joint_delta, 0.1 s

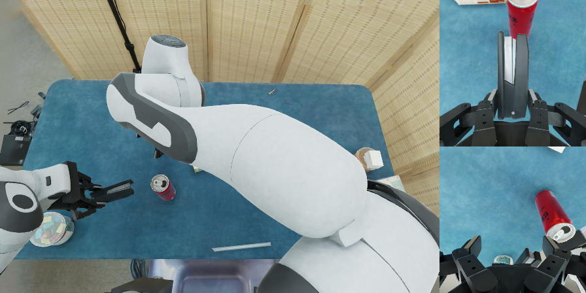R joints 25 31 16 -90 19 115 29, 473 238 204, -32 29 -90, -69 -72 1, 83. L joints 18 -24 14 -165 -25 138 69, 317 361 161, 17 -34 -93, -90 -43 -1, 38. Camera 209 17 840, 40 1 -92, 9 -100 2

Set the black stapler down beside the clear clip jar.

R503506498509496502504501 L505548545496519506617463
